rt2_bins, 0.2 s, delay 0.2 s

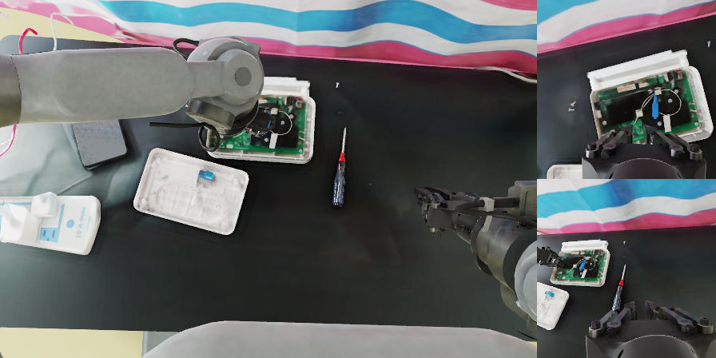R 319 -220 183, 47 28 -84, 13 -96 -24, 16. L 448 38 52, 14 -5 -99, -27 -96 1, 18. Camera 114 -10 1088, 23 1 -97, 3 -100 0

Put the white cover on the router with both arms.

0 147 136 115 101 154 110 210 115 156 127 127 134 130 202
